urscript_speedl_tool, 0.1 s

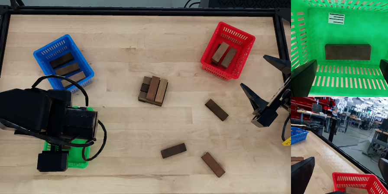R 270 534 219, -75 4 66, 63 -22 74, 80. L -197 654 94, -7 100 0, 1 0 -100, 79. Camera 708, 3 96 29, 100 -3 0

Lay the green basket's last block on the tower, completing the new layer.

speedl(in_tool([0.000, 0.000, 0.000, 0.00, 0.00, 0.00]), a=5) # right
rq_move(0) # right
speedl(in_tool([0.003, 0.004, 0.082, 0.03, -0.09, 0.01]), a=5) # left
rq_move(0) # left
